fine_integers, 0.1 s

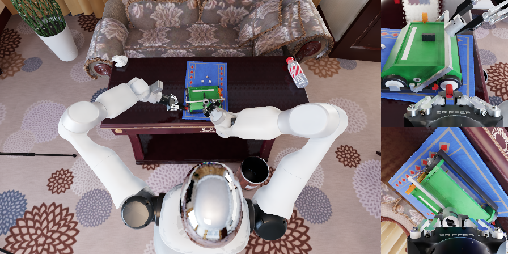R 558 -5 102, 77 25 -59, -59 65 -49, 28. L 556 106 30, 10 -74 -67, -99 -14 0, 14. Camera -84 43 1054, 46 2 -89, 6 -100 1
55793,-542,10191,-10221,19582,-1866,2801,55574,10616,3046,18596,-16190,8225,1367

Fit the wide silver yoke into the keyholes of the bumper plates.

54554,-350,9056,-9812,19280,-2676,2340,55565,10605,3043,18589,-16190,8240,0
